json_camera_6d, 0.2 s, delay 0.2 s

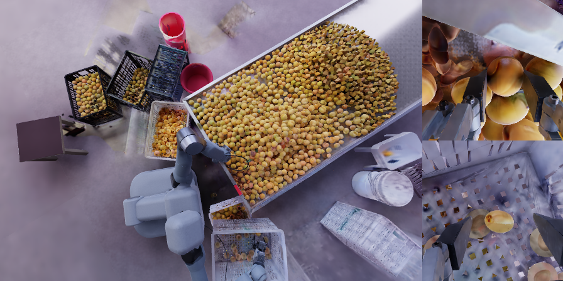R 378 760 1367, 27 -28 92, 95 24 -20, 65. L 56 38 1407, -7 -19 98, -82 -55 -16, 33. Camera 1417, 1 -11 -99
{"right": {"position": [0.378, 0.760, 1.367], "rotation": [0.168, -0.928, -0.333, 0.949, 0.244, -0.202], "gripper": 0.065}, "left": {"position": [0.056, 0.038, 1.407], "rotation": [-0.569, 0.814, 0.115, -0.820, -0.550, -0.160], "gripper": 0.033}}

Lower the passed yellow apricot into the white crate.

{"right": {"position": [0.377, 0.754, 1.318], "rotation": [0.113, -0.915, -0.388, 0.959, 0.203, -0.198], "gripper": 0.056}, "left": {"position": [0.056, 0.037, 1.392], "rotation": [-0.569, 0.814, 0.115, -0.820, -0.550, -0.161], "gripper": 0.028}}
